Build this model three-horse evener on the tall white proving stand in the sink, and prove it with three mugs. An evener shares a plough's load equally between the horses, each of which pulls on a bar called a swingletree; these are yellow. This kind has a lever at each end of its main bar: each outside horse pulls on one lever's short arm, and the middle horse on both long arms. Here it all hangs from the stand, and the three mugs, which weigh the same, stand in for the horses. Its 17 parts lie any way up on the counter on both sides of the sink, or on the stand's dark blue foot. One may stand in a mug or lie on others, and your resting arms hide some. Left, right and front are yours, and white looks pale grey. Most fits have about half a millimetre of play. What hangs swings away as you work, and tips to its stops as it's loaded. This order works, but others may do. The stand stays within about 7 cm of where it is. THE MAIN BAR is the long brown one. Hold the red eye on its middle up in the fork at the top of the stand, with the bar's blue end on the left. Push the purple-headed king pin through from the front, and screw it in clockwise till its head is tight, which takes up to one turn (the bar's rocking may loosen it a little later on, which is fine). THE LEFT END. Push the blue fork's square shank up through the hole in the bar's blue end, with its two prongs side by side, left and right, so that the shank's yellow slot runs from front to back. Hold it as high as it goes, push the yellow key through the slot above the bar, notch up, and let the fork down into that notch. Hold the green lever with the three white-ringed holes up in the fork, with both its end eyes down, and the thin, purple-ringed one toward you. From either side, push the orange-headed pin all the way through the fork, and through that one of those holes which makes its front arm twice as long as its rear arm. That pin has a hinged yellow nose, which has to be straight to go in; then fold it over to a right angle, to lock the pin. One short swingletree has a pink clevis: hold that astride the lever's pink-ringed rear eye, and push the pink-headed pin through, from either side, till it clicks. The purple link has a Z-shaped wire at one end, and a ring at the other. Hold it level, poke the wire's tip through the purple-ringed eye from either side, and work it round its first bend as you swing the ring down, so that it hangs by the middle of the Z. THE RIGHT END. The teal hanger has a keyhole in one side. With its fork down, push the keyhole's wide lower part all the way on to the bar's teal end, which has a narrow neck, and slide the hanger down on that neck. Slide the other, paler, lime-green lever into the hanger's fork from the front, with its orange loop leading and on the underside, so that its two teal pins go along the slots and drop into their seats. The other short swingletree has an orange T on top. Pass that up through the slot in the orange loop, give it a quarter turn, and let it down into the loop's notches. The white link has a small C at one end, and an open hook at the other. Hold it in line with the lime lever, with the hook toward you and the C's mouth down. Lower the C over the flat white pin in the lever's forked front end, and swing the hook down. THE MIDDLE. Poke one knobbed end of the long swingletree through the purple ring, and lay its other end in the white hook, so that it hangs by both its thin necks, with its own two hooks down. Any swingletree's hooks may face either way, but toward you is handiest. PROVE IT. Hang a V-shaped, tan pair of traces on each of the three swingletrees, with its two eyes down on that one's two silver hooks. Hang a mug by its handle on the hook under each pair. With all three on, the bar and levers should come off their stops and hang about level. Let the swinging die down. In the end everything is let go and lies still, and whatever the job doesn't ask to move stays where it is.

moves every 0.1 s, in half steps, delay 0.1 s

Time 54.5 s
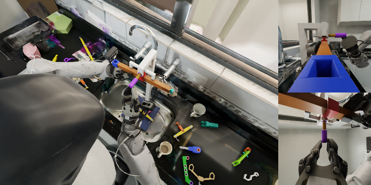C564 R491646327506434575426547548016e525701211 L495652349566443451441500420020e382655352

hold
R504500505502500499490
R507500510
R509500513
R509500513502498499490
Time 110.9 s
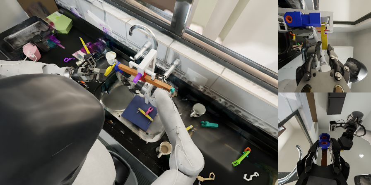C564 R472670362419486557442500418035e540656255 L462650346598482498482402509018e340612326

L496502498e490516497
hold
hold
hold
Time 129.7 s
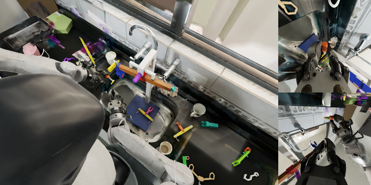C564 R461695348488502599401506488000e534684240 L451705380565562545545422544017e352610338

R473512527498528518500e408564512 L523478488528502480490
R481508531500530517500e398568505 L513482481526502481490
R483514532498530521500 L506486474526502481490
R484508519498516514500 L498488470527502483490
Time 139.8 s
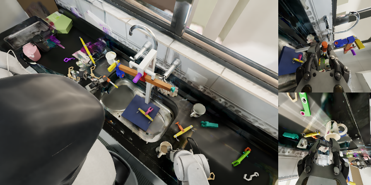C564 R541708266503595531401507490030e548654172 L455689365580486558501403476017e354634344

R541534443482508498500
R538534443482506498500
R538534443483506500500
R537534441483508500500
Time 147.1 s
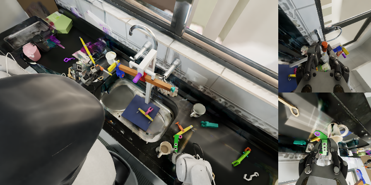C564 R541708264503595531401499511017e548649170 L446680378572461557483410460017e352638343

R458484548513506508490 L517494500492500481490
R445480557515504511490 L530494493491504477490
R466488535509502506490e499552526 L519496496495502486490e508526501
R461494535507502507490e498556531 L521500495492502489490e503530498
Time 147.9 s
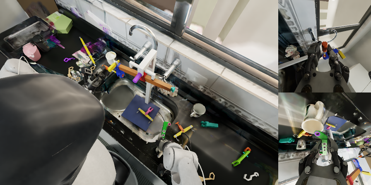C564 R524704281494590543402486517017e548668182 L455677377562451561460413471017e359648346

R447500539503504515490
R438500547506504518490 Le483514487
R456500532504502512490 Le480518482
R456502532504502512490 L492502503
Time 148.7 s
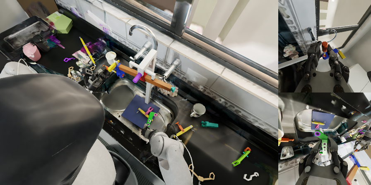C564 R505705295479585548408466520017e545681198 L455677377561451562459413472017e357651344

R449498542506502518490 Le480518482
R437502546505502521490 L497502502
R458502528502502513490
R462496530503500515490
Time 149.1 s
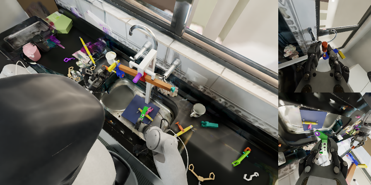C564 R495704302470580552413455520017e541687205 L455678377561451562459413472017e355653342

R457492546505500521490 Le485514486
R454492548505500521490 Le484516485
R458486551508498524490e449544542 L495502504
R457480556508496529490e440546546
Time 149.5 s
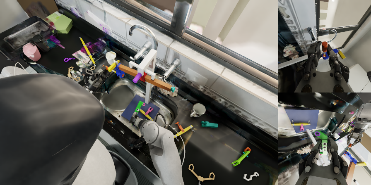C564 R488702311460574554419444518017e536692212 L456677377561451562459413472017e353655341

R465482550506498525490
R468478551508496524490
R468472558510494527490 Le489512488
R475478550509496523490e444524543 Le488512487
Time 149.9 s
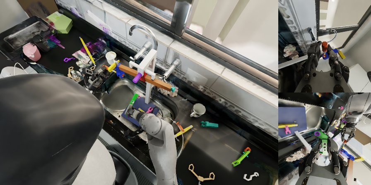C564 R481698321446562557430429512017e527698220 L456677377562451562459413472017e353655340

R476476552509496523490e437524546
R467472556510494530490
R471476548507494527490
R475478550508496524490
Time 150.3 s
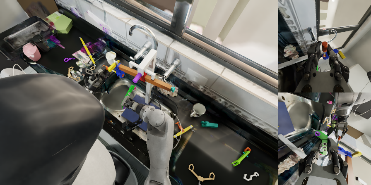C564 R477693331434548558443418504017e516702229 L455678377561451562459413472017e352656339

R474474553509496526490e439504552
R474476549508496524490e433504551 Le492510489
R480484530505498516490 Le492510489
R485490523503498510490
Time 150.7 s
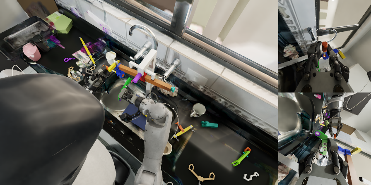C564 R472689340426534558457410497017e507702237 L455677377562451562459413472017e351657338

R488490524504496512490
R489488525504496512490e464494529
R491490521503498510490e462496525
R487488517503500510490
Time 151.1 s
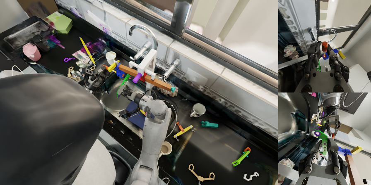C564 R471687344423527557463407494017e503701241 L455677377561451562459413472017e351657338

R489494513502500506490
R491496511502498506490 Le493510490
R494494512502498506490 Le493510490
R494494512
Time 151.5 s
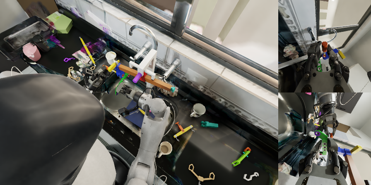C564 R469686347421523557467406492017e500701244 L456677377562451562459413472017e350658337

R494494512502500506490
R496496508e486498508
hold
hold
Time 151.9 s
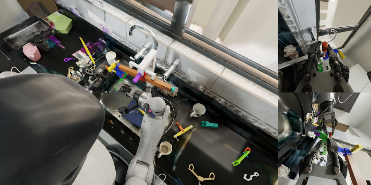C564 R469685349420520557470405491017e499700245 L455677377561451562459413472017e350659337

hold
hold
hold
hold
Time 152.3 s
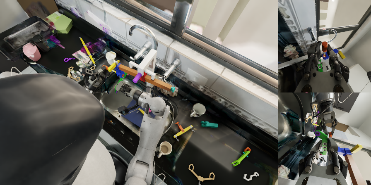C564 R469685349420520557470405491017e498700246 L455677377561451562459413472017e350659336

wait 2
R499494498500500497490 L505500496
R499488498499500496490 L510498493
R497482500 L507498493
R500482503 L502498496
R498482501
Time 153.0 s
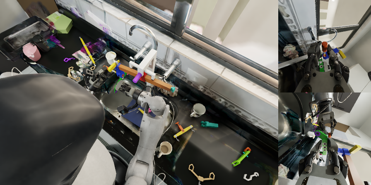C564 R468683349421521557469405492017e499699246 L457678376562451562459413472017e350659336

R497480502
R497482502
R498484501
R497486500 Le496510491
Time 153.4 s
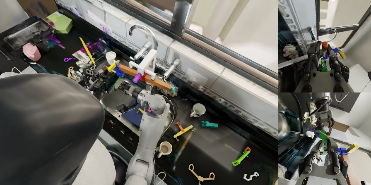C564 R468680349421521557469405492017e499699247 L457677376562451562459413472017e350660336

R497486500 Le496510491
R498486501
R498486501
R498490501
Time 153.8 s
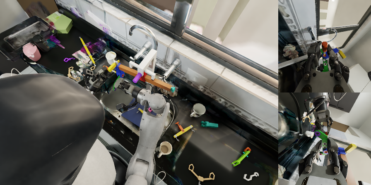C564 R467678349421521557469405492017e499698248 L457677376561451562459413472017e350660336

R500496500
hold
hold
hold
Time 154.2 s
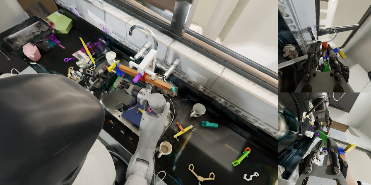C564 R467677349421521557469405492017e499698248 L457677376561451562459413472017e350661335

L503500500
hold
L506498495
L511496492
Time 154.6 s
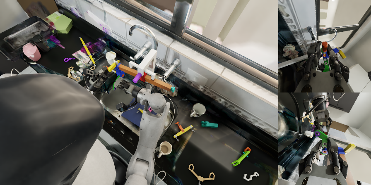C564 R467677349421521557469405492017e499698248 L457678376562451562459413472017e350661335

L515496489
L514496492
L514496492
L514494492
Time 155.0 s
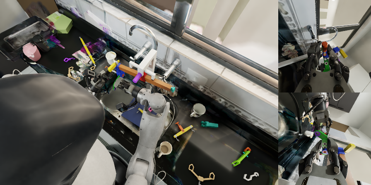C564 R467677349421521557469405492017e499698248 L460677374562451562459413472017e351662335

L508496494e500514493
L508496494e499514491
L508500494
L508498494
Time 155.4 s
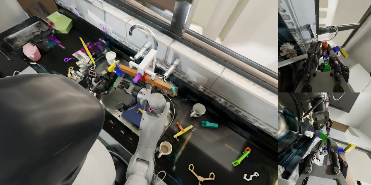C564 R467677349421521557469405492017e499698248 L462676373562451562459413472017e351664334

L508498494
L510498493
L510498493
L508498494
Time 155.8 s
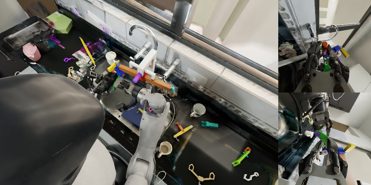C564 R468677349421521557468405492017e499698248 L463676372561451562459413472017e352666334

L503500498
hold
hold
L506498495
L511498492
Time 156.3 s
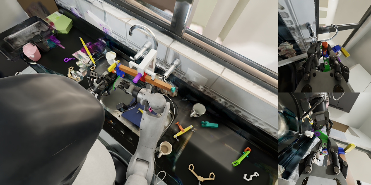C564 R468677349421521557468405492017e499698248 L464676372561451562459413472017e352666334

L515498489
L514498492
L514498492499500498490
L513498491
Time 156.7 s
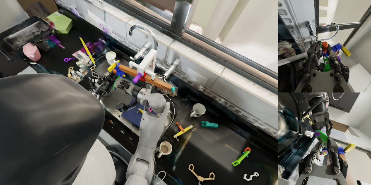C564 R468677349421521557468405492017e499698248 L466675370561451562459413472017e354668334

L513498491
L511498492
L510498493
L509498496
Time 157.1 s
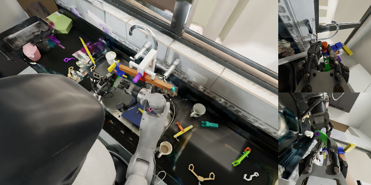C564 R468677349421521557469405492017e499698248 L469675368561451562458413472017e355670334

L511498495e501514492
L510500493e500516490
L505500496
hold
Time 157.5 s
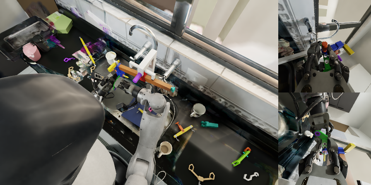C564 R468677349421521557469405492017e499698248 L470675367561451562458413472017e356672333

hold
hold
R500504500508498494490
R503510500516496488490
R502508499513498491507
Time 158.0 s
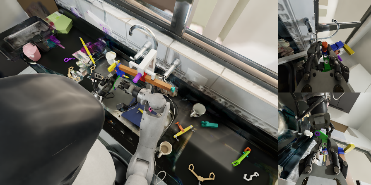C564 R468677349421521557466407488017e499698248 L470675367561451562458413472017e356672333

hold
R499502498502498499514
R499502498500498500510
R504500502500500500506
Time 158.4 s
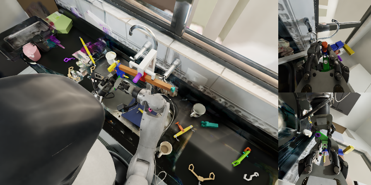C564 R467679349420521557464408484024e500698248 L470675367561451562458413472017e356672333

R504496502
R504498502
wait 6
R516496488
R532492479
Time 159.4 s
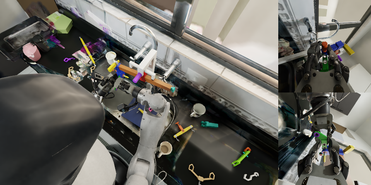C564 R468678349420521557464408483028e500698248 L471675367561451562458413472017e356672333

R536494481506506498500
R533496488511512495500
R523500498519518492494
R516502505525522490494
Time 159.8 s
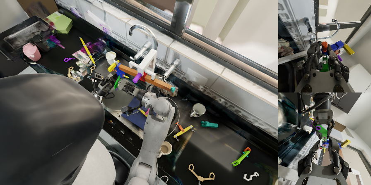C564 R475677346425519563460410480027e501700244 L471675367561451562458413472017e356672333

R512504506525522490490
R509504506526520488493
R509504506526520488491
R510506507526522491494
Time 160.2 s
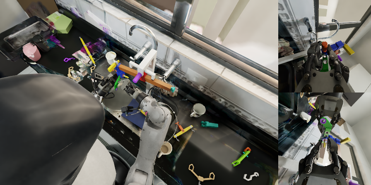C564 R478677349438511577449420470016e497704237 L471675367561451562458413472017e356672333

R504506502514512495500e472510481
R501506502511510495495
R507496507520516493500
R504500505516514495500
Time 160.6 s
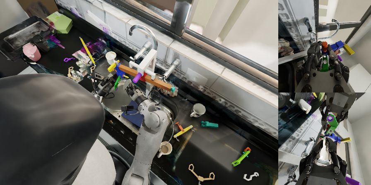C564 R480678351448503585440427466008e492707233 L471675367561451562458413472017e356672333

R501502504515512494494
R504498505520514493494
R502502503516514495500
R498504501506506498500e501504487
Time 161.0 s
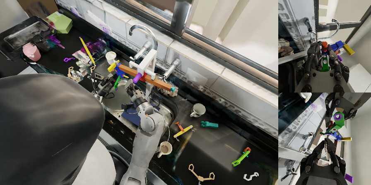C564 R482678352457494590433435464000e489708229 L471675367561451562458413472017e356672333

R494500499e508502494
hold
hold
hold
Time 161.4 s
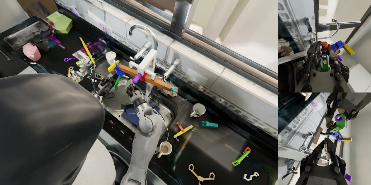C564 R481679352458492591432436464000e489708228 L471675367561451562458413472017e356672333

R500492503
R501484504
R502480506
R502478506
R500478507
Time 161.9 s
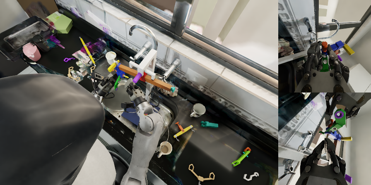C564 R482676353458493591432436464000e490708229 L471675367561451562458413472017e356672333

R497478507
R496478508
R493480510e513496511
R490482510e514496509
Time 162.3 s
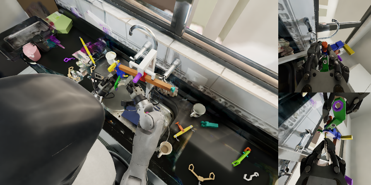C564 R482672355459493591432436464000e490707231 L471675367561451562458413472017e356672333

R490490510
R490496510
R487496509
R487496509
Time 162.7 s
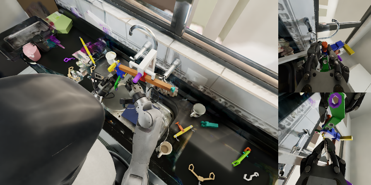C564 R480671356459493591432436464000e492707233 L471675367561451562458413472017e356672333

R487496509
R492498506
R494498502e509500499
R500498497e512500496
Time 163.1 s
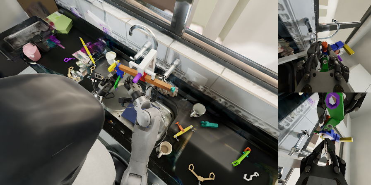C564 R479670358459492591432436464000e492706234 L470675367561451562458413472017e356672333

R505498494
R509498491
R511498492
R513498493
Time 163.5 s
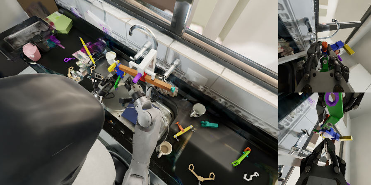C564 R480669357458492591432436464000e493706233 L471675367561451562458413472017e356672333

R511500492
R511498492
R506500495
hold
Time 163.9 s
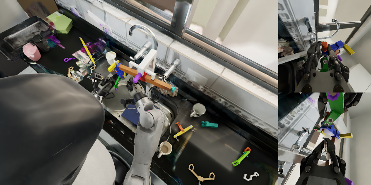C564 R482669355458492591432436464000e494707233 L471675367561451562458413472017e356672333

hold
hold
L500500500499502498508
hold
hold
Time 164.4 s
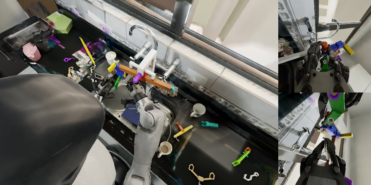C564 R482669355458492591432436464000e494707233 L471675367561451562458413473017e356672333

hold
hold
L498500501500500500514
L498500501500500500512
L500500500500500500507
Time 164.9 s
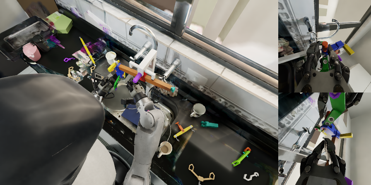C564 R482669355458492591432436464000e494707233 L470675367561451562458413473024e356672333

hold
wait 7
L487508489
L479514481
L478518479
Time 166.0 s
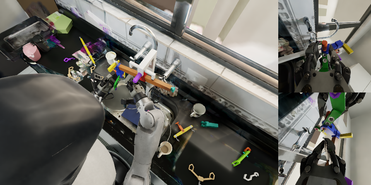C564 R482669355458492591432436464000e494707233 L469675366561450562458414473028e355672333

L483514483
L485512486
L487510489
L489508491
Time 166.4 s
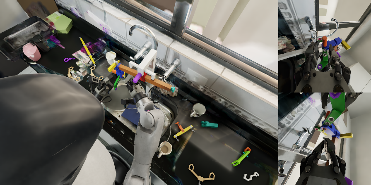C564 R482669355458492591432436464000e494707233 L466678363561451562458414473028e353672331

L490506493
L491506491
L491506491e489506485
L491506491e489508485
